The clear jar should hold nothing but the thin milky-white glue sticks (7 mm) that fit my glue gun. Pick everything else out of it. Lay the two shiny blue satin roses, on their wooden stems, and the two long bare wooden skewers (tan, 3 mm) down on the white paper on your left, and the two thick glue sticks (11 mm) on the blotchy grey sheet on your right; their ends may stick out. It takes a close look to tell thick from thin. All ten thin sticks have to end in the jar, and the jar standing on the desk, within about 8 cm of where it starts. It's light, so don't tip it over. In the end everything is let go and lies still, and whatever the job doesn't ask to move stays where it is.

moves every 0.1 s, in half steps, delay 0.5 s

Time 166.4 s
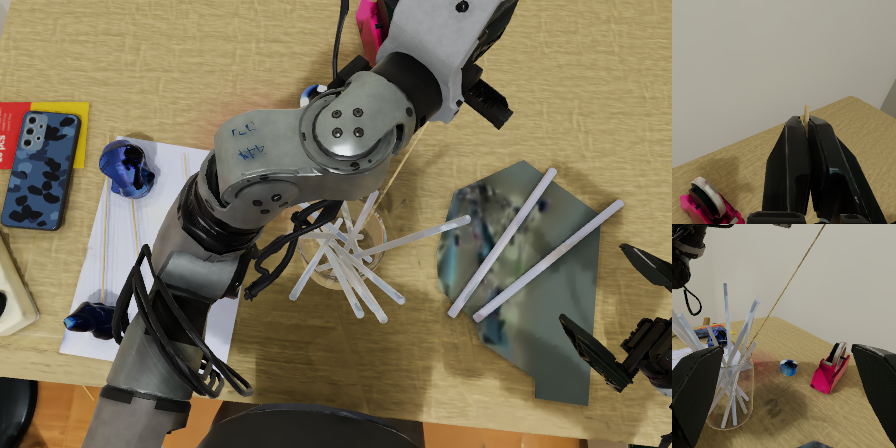C578 R561608260427489568569492572078e578599189 L536578310570509571572491431002e476603266

L495490502
L489480503497500501498
L485472508495498502498
L483474507494498503498
L482476508494498503498
L482478508492498502498
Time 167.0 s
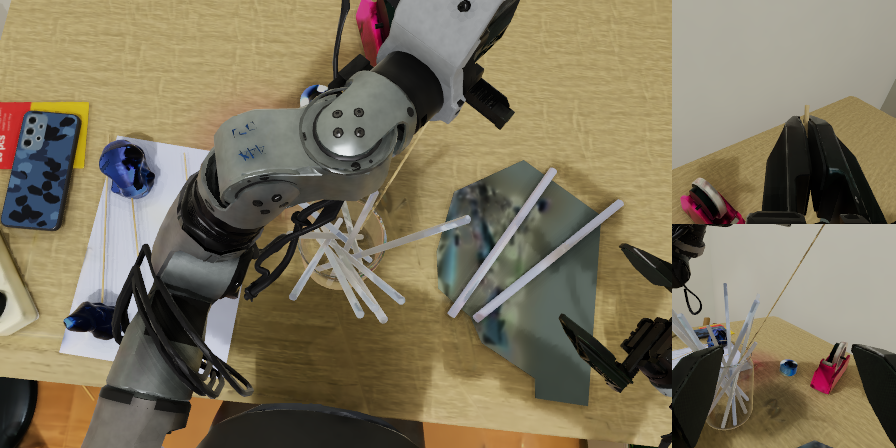C578 R561608260427489568569492572078e578599189 L536578310570509571572492431002e476602266

L481476510492498502498
L485480508493498501498
L479484509494500503498
L477490506493502505498
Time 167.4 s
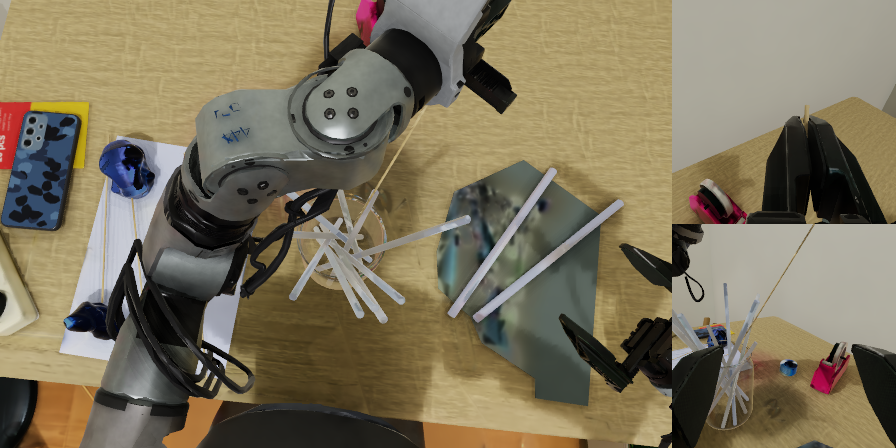C578 R561608260427489568569492572078e578599189 L534572311569510572573492432002e476596266

L469488506493502505498
L470492504493504505498
L470490504493504505498
L470490504493502508498
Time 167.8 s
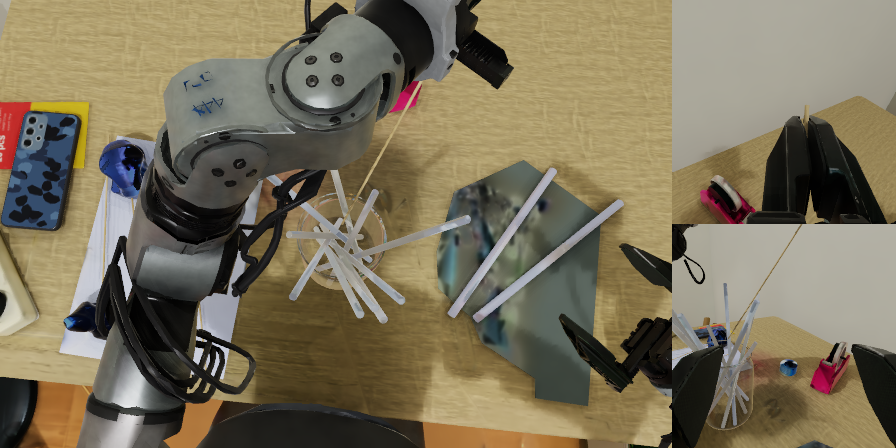C578 R561608260427489568569492572078e578599189 L530568312567514573574492434002e475590265

L471494507493502510498
L475498509493500508498
L474510511493500508498
L473516508495502509498
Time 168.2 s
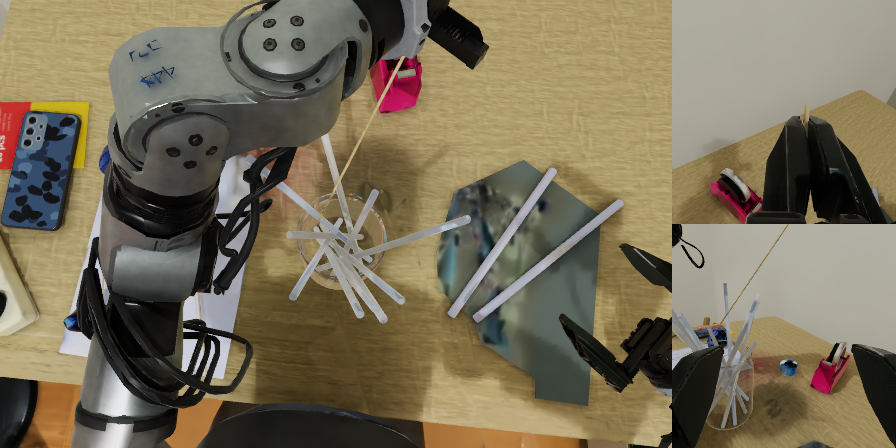C578 R561608260427489568569492572078e578599189 L525565314567518572574492433002e472585264

L466516509494502511498
L465516506494504511498
L467518507493504512498
L467520507493502512498
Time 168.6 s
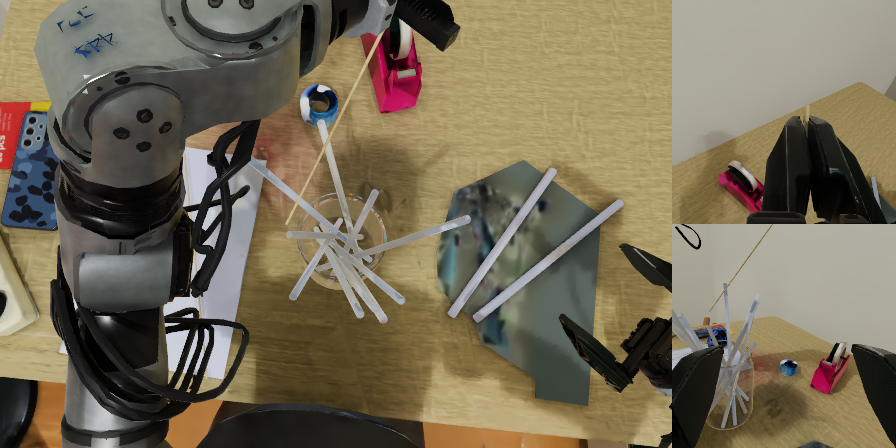C578 R561608260427489568569492572078e578599189 L521562314568523570573492432002e469579262

L467518507493502512498
L471518507494502511498
L473522513495500509498
L476528514496500507498
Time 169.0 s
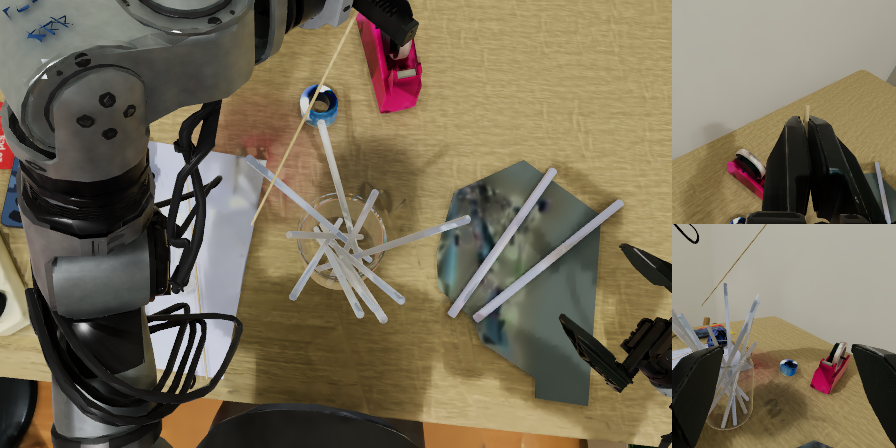C578 R561608260427489568569492572078e578599189 L515564315568528568572493431002e466577262

L475528516496500507498
L478530515496500507498
L478528515497500505498
L477528517497500505498
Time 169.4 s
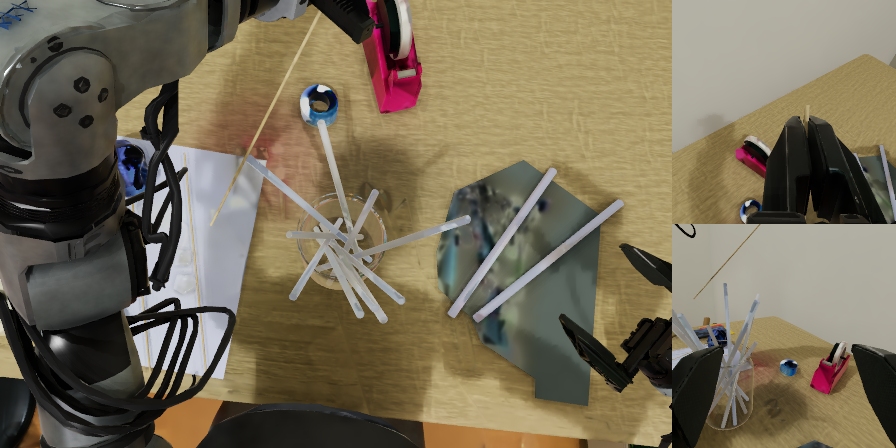C578 R561608260427489568569492572078e578599189 L510566315568534565571495429002e464575260

L478526515499500506498
L481526515499500506498
L479528514498498504498
L481528510496496503498e478512502
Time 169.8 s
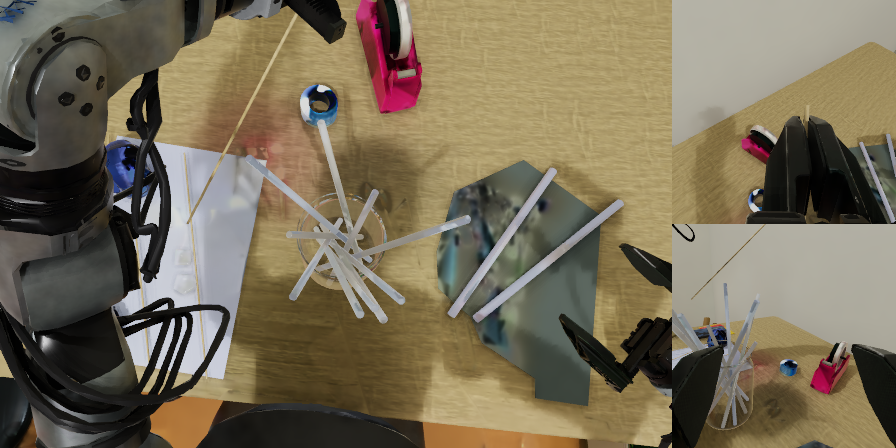C578 R561608260427489568569492572078e578599189 L507570317567538564570496429002e462576260

L482528508e476516503
L485530506496498498498
L488532505496498498498
L486524504497496496498
